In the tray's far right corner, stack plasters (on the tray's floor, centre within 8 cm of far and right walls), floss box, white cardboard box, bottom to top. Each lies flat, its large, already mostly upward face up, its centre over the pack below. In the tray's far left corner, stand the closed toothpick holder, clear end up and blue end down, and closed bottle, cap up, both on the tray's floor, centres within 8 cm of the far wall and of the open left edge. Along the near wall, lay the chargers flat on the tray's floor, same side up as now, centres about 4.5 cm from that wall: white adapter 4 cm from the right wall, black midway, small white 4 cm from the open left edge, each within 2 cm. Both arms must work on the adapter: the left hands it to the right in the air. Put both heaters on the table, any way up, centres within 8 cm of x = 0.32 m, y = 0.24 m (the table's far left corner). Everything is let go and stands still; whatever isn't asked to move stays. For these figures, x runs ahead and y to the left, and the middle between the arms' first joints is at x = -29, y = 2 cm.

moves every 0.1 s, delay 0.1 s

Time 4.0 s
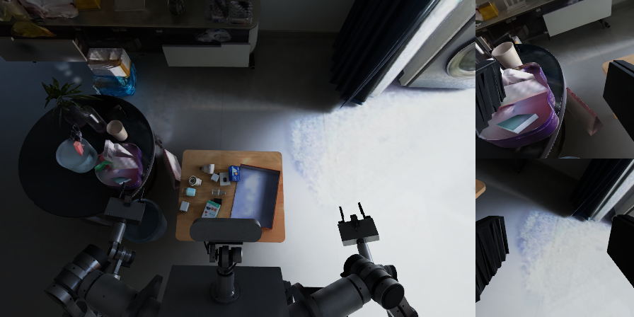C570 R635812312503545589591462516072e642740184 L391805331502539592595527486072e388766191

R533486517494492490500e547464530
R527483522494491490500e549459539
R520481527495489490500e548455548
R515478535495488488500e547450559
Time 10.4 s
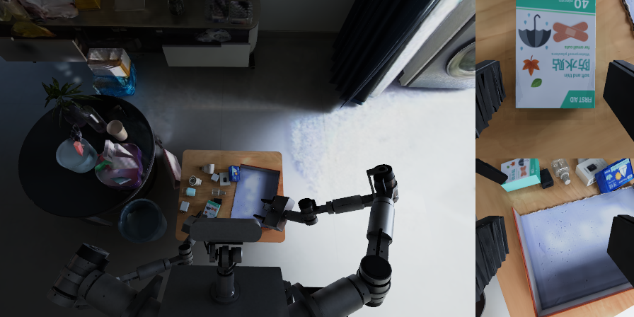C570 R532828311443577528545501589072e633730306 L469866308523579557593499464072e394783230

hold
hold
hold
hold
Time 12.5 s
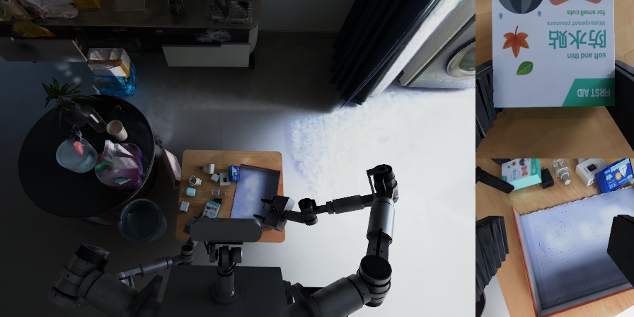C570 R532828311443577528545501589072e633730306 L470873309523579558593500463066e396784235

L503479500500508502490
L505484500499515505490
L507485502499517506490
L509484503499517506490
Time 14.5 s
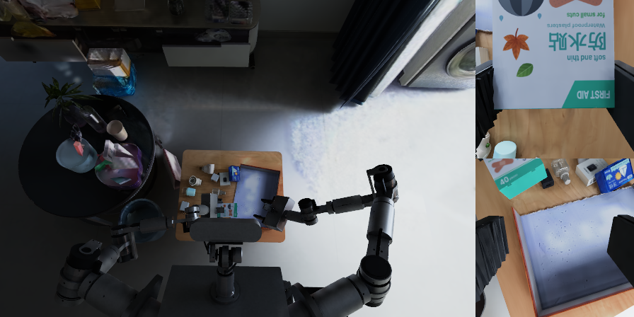C570 R532828311443577528545501589072e633730306 L486842312532593516500517401066e394776278

hold
hold
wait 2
R493502501502498501500e494502502
R476505502505492503500e481504508
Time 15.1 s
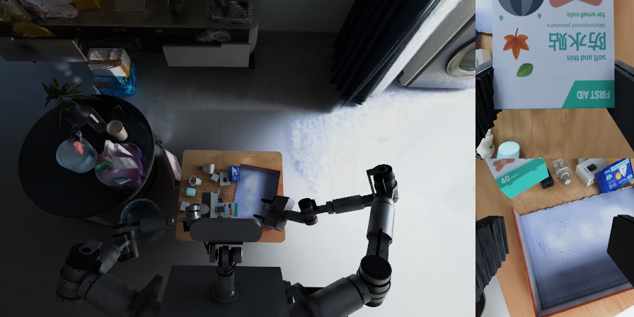C570 R532828312442576529545500589072e631730307 L486842312532593516499517401066e394776278

R457507501508484506500e465505513
R448509498511478506500e454503516
R450510495512475504500e451500514
R458508493510477503500e456498511
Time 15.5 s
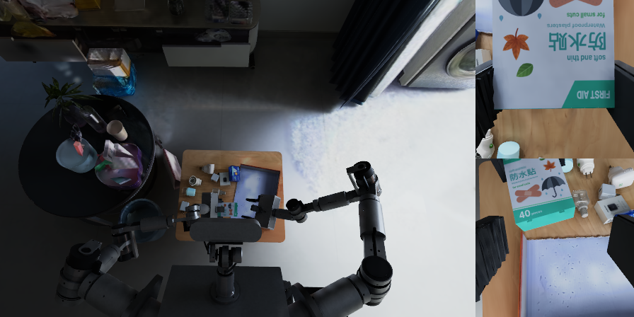C570 R514832312430568522521490597072e618732312 L486842313532593516499517401066e394776278

R475505495506485501500e471497506
R490502498503494500500e489499502
hold
hold
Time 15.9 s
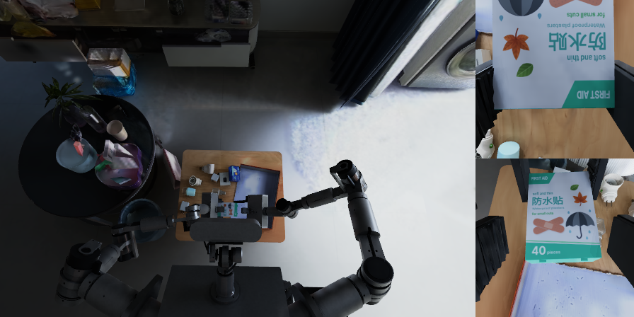C570 R504833310426566513503483599072e608731314 L486842313532593516499517401066e394776278

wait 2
R499501501
R499502502500499500500
R499503502
R499502502
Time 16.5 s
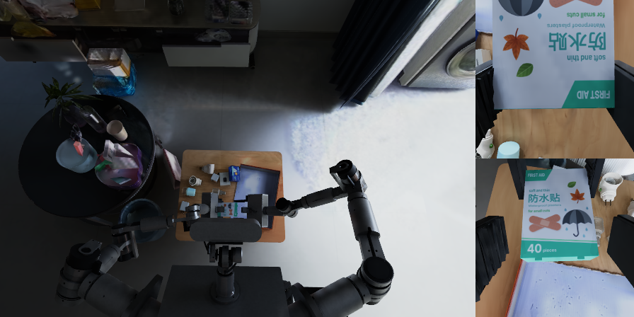C570 R505834311426566513503483599072e607731314 L486842313532593516499517401066e394776278

R498502502501499499500
R498503502
R498502502
R499502502
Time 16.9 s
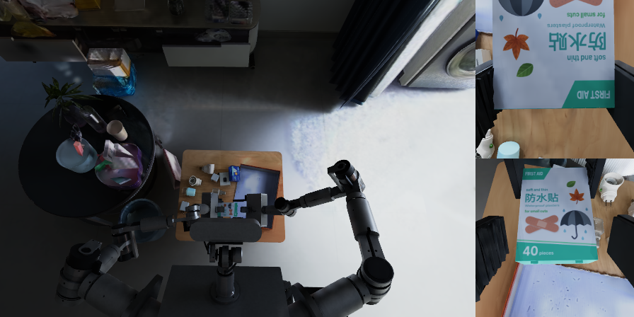C570 R504835311426566513502482598072e606731315 L486842312532593516499517401066e394776278

hold
hold
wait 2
R499500498500499500500
R498500497
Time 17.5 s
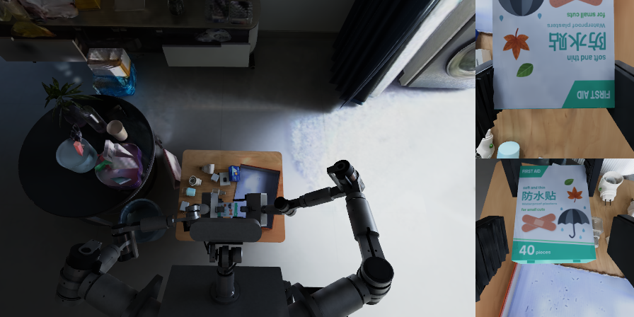C570 R503835312426566513501482598072e606731315 L486842312532593516499517401066e394776278

R498500498
hold
hold
hold
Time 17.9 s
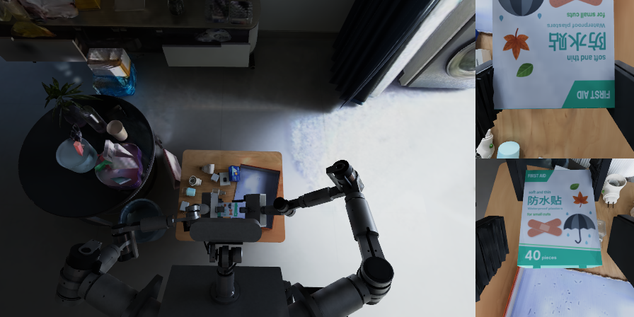C570 R503835311426566512500482598072e605732315 L486842312532593516499517401066e394776278

hold
R500501501
R500502501
R498503502
R496505501
R495505500
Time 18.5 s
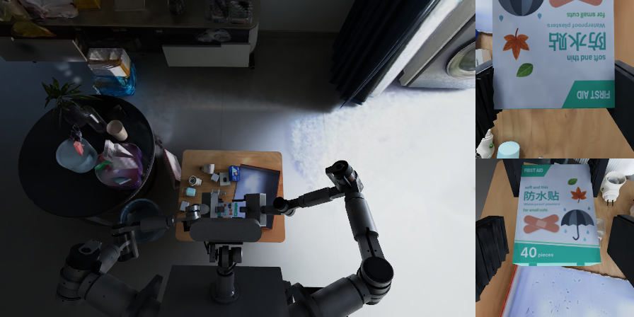C570 R503836311426567513501482598072e604732314 L486842312532593516499517401066e394776278

R495505500
R493506501
R493507501
R492507501
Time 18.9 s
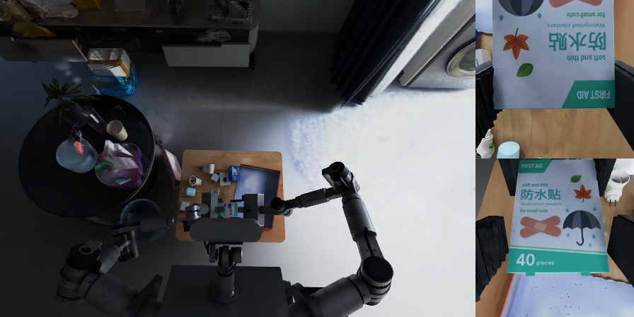C570 R500839312427567513500482598072e602734314 L486842312532593516499517401066e394776278

R492508501
R492507500
R492507500
R495504500500500500460
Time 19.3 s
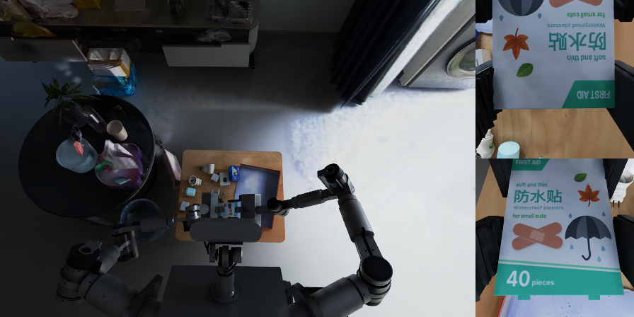C570 R497842312427567513500482598072e599737313 L486842312532593516499517401066e394776278

R499502500500500500460
R500500500500500500460
R500500500500500500460
R500500500500500500460
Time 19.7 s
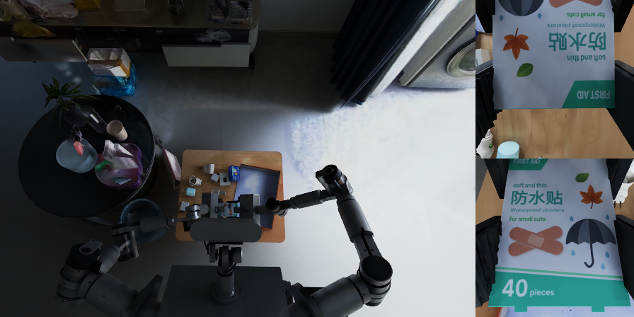C570 R496843312426567513500482598064e598737313 L486842312532594516499517401066e394776278

R500500500500500500460
L500499500500500500514
L500499500500500500507
R502494499 L497492499
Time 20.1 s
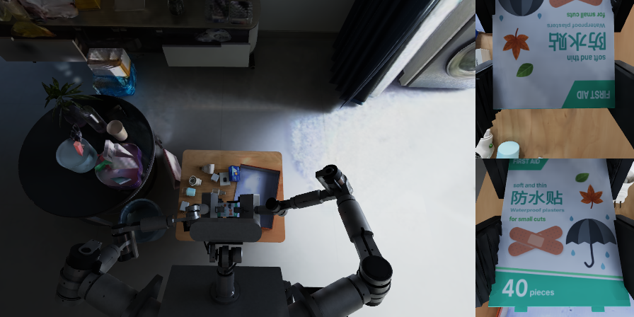C570 R496843312426567513500482598064e598737313 L486842312532594516499517401071e394776279

R504490499 L495483498499500500500
R505481499 L496468498
R505473499 L496455499
R502473500 L500456500
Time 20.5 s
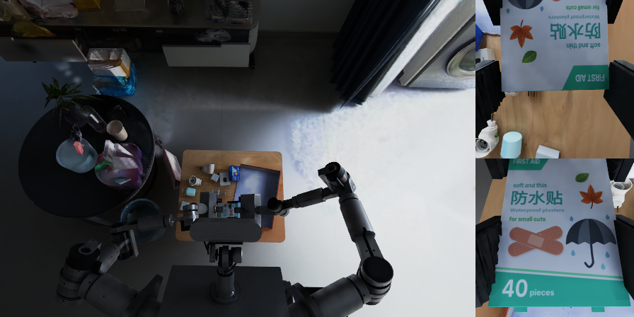C570 R497836311426566512500482598064e599733314 L484832311531594514498516401073e394775280

R499477502 L503462502
R499487501 L502480502
R499496501 L502494501
hold
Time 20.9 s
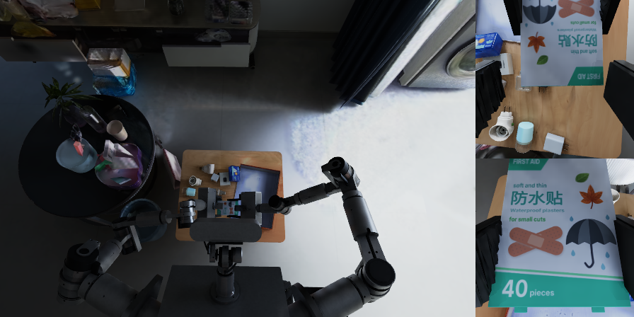C570 R497828312426566512500482598064e599725317 L485819312532593515499517401072e396773284

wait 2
R501503504499502499490e498500500
R502511516497509498490e495504499
R505521532495519497490e491510497
R510529543494528497490e487515495
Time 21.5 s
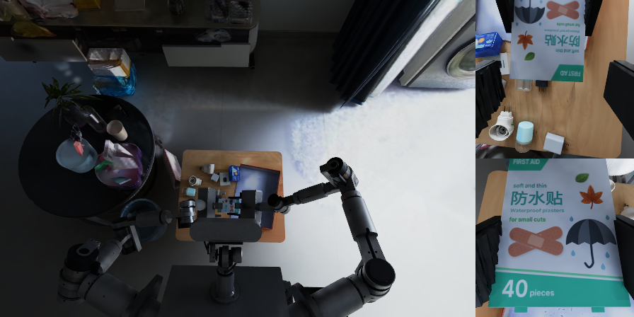C570 R499832317429568518510485598064e597727317 L484820312532593515499516401072e396773284

R517535550493534497490e484519493
R525539552492539497490e482522490
R535540552493543498490e481524488
R543540546494545500490e480525486
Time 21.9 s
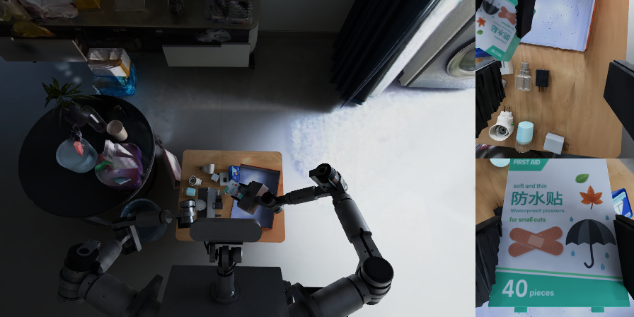C570 R509847339450574544560493580064e591735313 L484820312532593515499516401072e396773284

R550537538496546501490e480525484
R553532527498544501490e481524483
R554527516499541501490e483522483
R551521508501536501490e486519484
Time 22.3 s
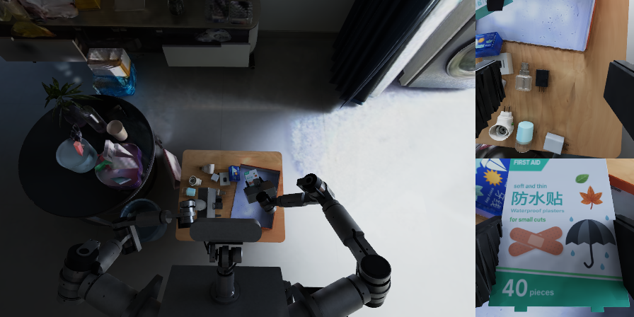C570 R531861354486576563597498524064e583745307 L484820312532593515499516401072e396773284

R543516502502530500490e488516486
R533511497501522500490e491512489
R519506496501513501490e496506494
R507502499501505500490e498502497
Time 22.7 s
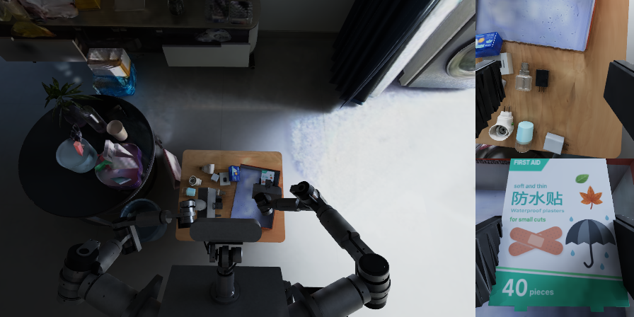C570 R548867355512575565599499484064e578751302 L484820312532593515499516401072e396773284

hold
hold
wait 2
L502499505500499499500e500500499
L506495518501495496500e502501499
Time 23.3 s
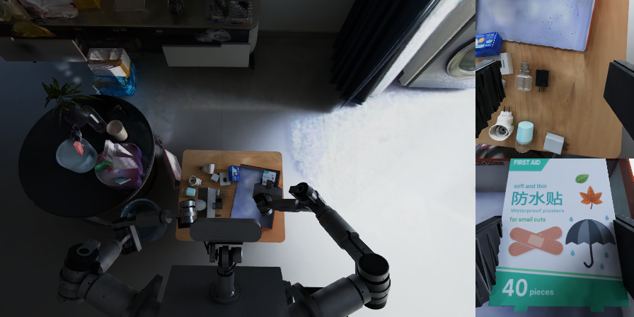C570 R549867355514574566598499481064e578751301 L484820312532593515499516401072e396773284

L511490536503490492500e504502497
L513486554505485489500e506503496
L510484568506481487500e509503495
L503484578506478485500e511504493
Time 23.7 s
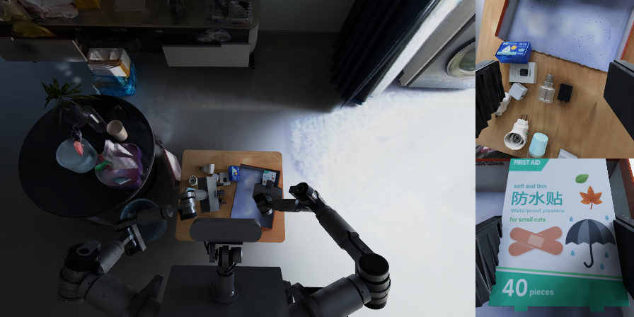C570 R549867355514574566598499481064e578751301 L489815330541588526519520404072e398774282

L493486584507476485500e513505492
L481492585506475486500e515505491
L470502580505475487500e517505489
L462513570505476488500e518506488
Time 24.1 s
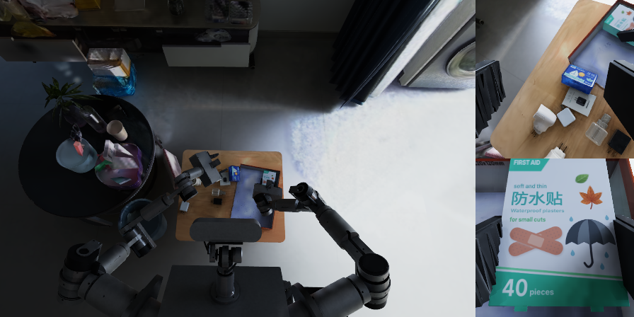C570 R549867355514574566598499481064e578751301 L485811366545574550555521420072e404776279

L458526557503477490500e518506486
L459539540501480492500e520504487
L465548524500484494500e520504486
L473555508498487495500e520503486
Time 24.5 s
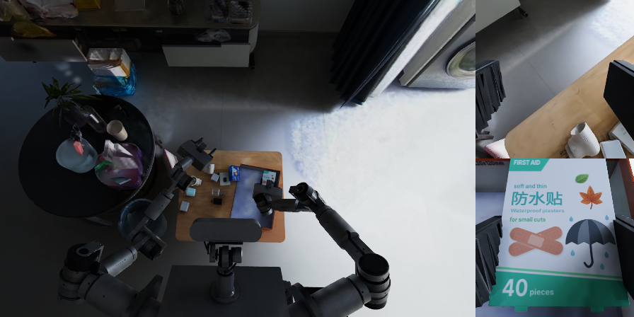C570 R549867355514574566598499481064e578751301 L468823389536565567580515442072e411778273

L484558494496490495500e520502486
L495556483496493495500e519502486
L504552476496495495500e516501486
L510545472496497495500e514500488
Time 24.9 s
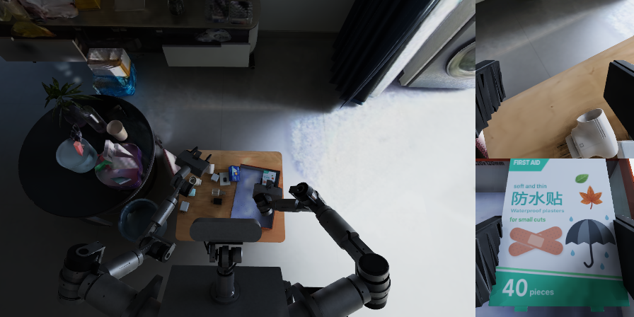C570 R549867355514574566598499481064e578751301 L462846386531566569588507453072e419779267

L513536474496499496500e512500490
L513526479497500497500e509499494
L509514487e505500496
L503504495e502500498
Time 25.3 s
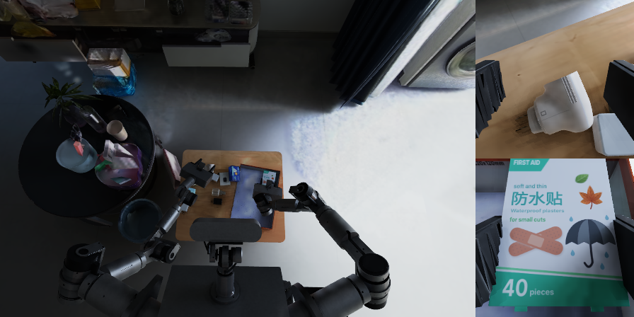C570 R549867355514574566598499481064e578751301 L467860376533567566589500455072e423779264

hold
hold
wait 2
L503503503
L504505507501500499500
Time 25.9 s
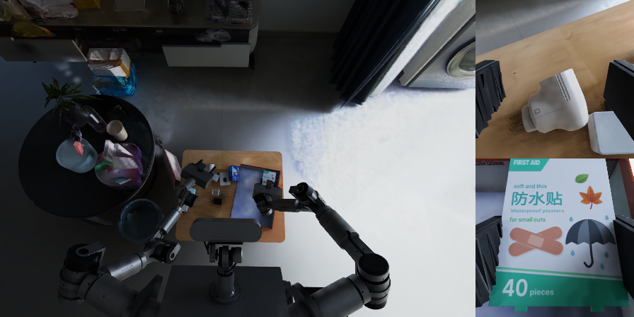C570 R549867355514574566598499481064e578751301 L467860376534567566589500455072e424779264

R498503499500499501490 L503507505
R497506498500498502490 L501510501
R499509498 L500511500
R500511499 L500511501
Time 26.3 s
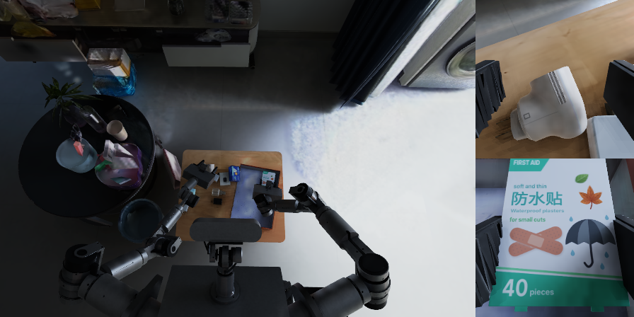C570 R548869355512574566598500482064e577752301 L469864377534566567589500454072e426777267

R500510500 L500511501
R501507500 L500510501
R500503499500500500514 L500506500500500499460
R500501500500500500510 L500501501500500499460
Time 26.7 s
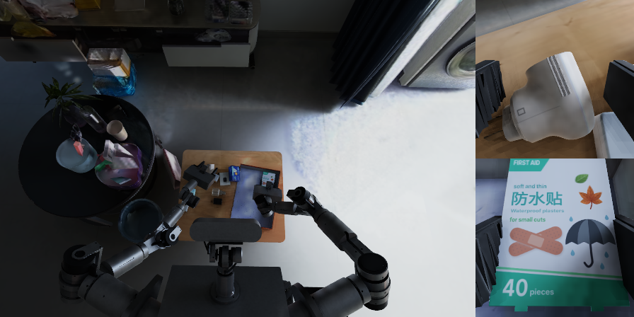C570 R549872355512574566598500482065e576755298 L469868377535566567589499454064e427776271

R500500500500500500506 L499500500500500500460
L500500500500500500460
L500500500500500500460
hold
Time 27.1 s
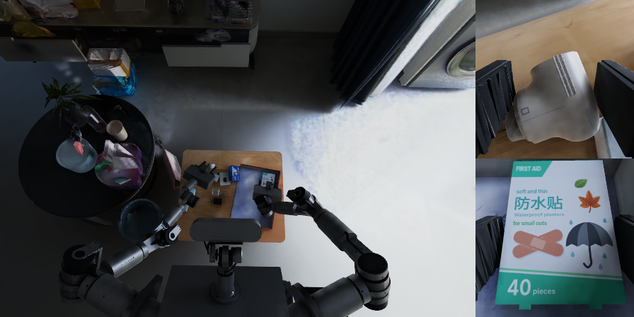C570 R549873355512574566598500482074e576754299 L469868377535566567589499454057e426776271

R500491501 L500493499
R500481502 L500487498
R493472504500497505500 L497478501
R485467504500495510500 L491472504
R482472506500494510492 L487475506
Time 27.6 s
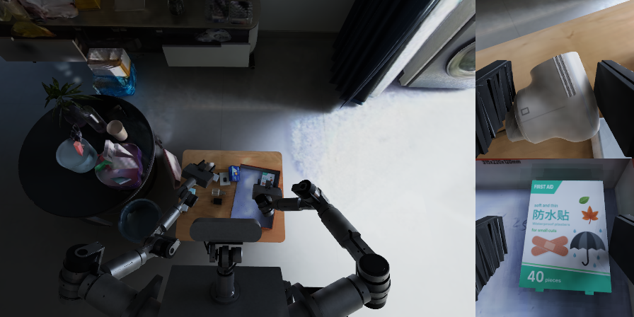C570 R545864354505576565599506485074e581748304 L467861378535566567589498455057e422778267

R481479506499494510492 L485481506
R490489503500497506500 L490490504e484503502
R499496502 L497497502e491501503
hold
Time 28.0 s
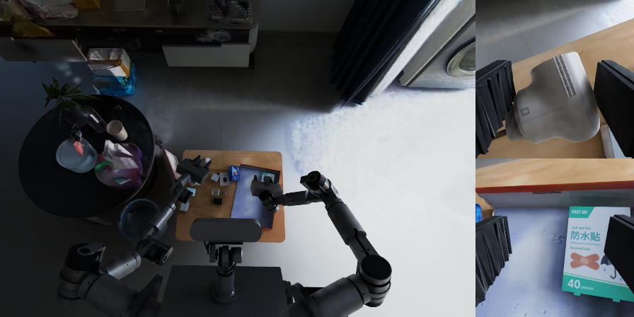C570 R540857357493575566598517491068e586742310 L463854380535565567589499455056e415780266

hold
hold
R495501500499500501500e500501499
R483504498498499504500e501506497
R469506496497497508500e502512493
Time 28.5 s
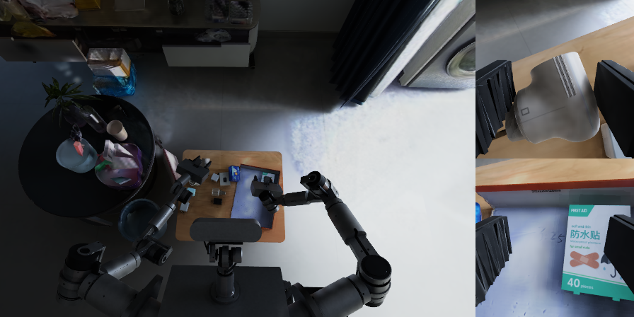C570 R538857356492575565598518491068e586743309 L463854380535566567589499455056e415780266

R460507496496495510500e503516490
R457506499497494512500e504519488
R460505503498495513500e504521486
R467504506499496511500e504521485
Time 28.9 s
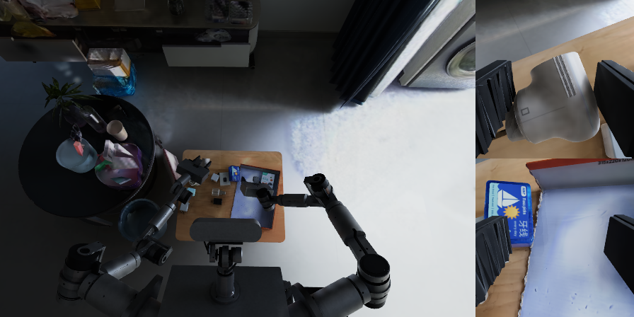C570 R520860356474575561594534498068e587749305 L463854380535566567589499455056e415780266

R475503509500496510500e504520485
R483502510500497509500e505518486
R492503510501498506500e504515488
R497503508501499504500e503511490
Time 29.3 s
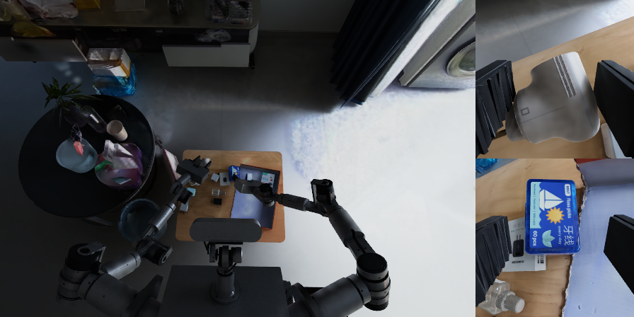C570 R510860360460570559588547504068e589757299 L463854380535566567589499455056e415780266

R500503505e502506494
R501501502e501502498
hold
hold
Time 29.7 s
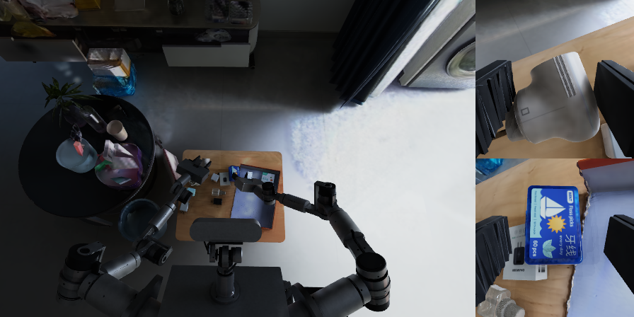C570 R510861362458569559587549506067e589759297 L463854380535566567589499455056e415780266

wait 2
L496505501500500501490e501499502
L489515502499498502490e504498505
L488523501499496502490e507497507
L495518499e506497506
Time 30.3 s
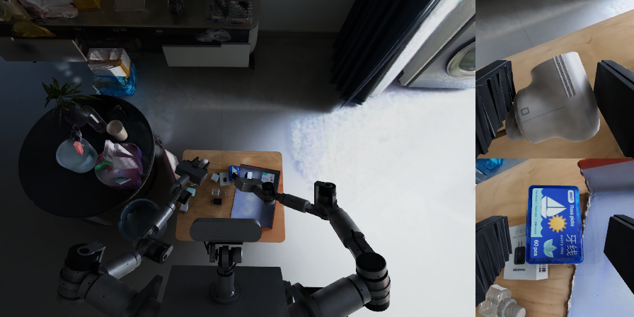C570 R510861362458569559587549506067e589759297 L459859380532567567590501456056e416780267

L499508498e503499503
hold
hold
hold
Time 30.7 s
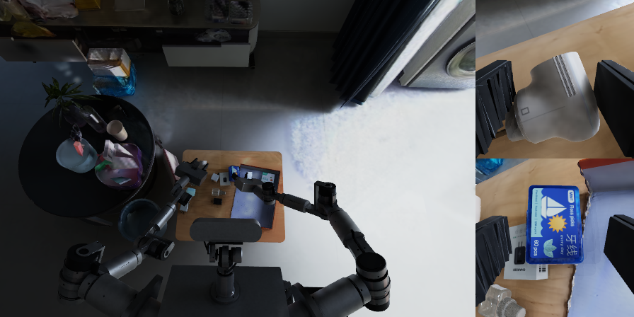C570 R510861362458569559587549506067e589759297 L458863380531567567590501457056e417780268

hold
R499502500501500500500
R498503500
R498503499502500500500
R497502500502501500500
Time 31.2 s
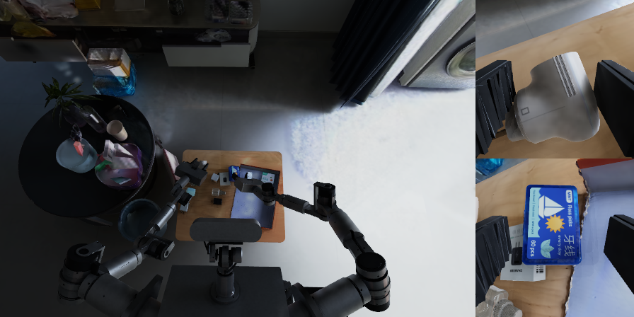C570 R510862362458568560587548506067e588760296 L458863380531567567590501457056e417780268

R497503499501501499500
R496503499502501499500
R497502499
R498502498
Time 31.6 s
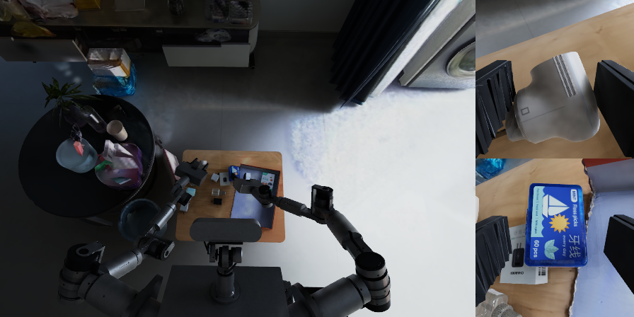C570 R508863362459567562588547507067e586762293 L458863380531567567590501457056e417780268

hold
hold
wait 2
R499500501501501500500
R498500501502501499500
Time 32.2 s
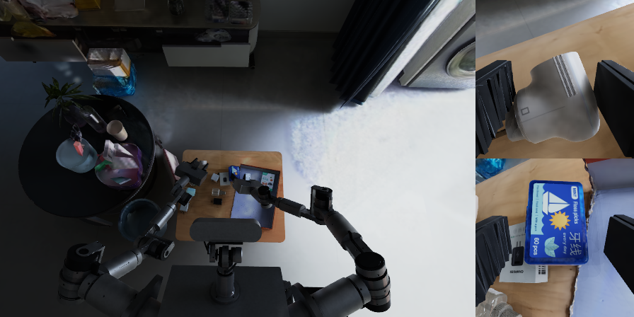C570 R508863362459566563588547507067e585763293 L458863380531567567590501457056e417780268

R497501500
R497503500
R498503500
R498503500
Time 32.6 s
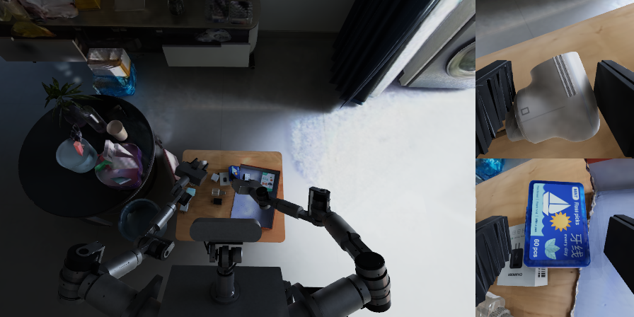C570 R507864362461566564588546507067e583763291 L458863380531567567590501457056e417780268

R498503501
R498503500
R498503500
R499503500
